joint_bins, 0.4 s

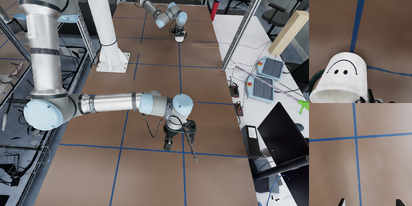R joints 88 -89 95 -104 130 2, 467 -821 222, -13 -7 -99, -9 -99 9, 87. L joints -44 -130 -80 -66 -100 31, 561 382 82, -6 57 -82, -98 -20 -7, 11. Camera 417 -1131 1001, -2 57 -82, 100 6 1

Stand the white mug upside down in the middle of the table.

121 120 168 143 112 119 144 137 138 76 124 140 142 0
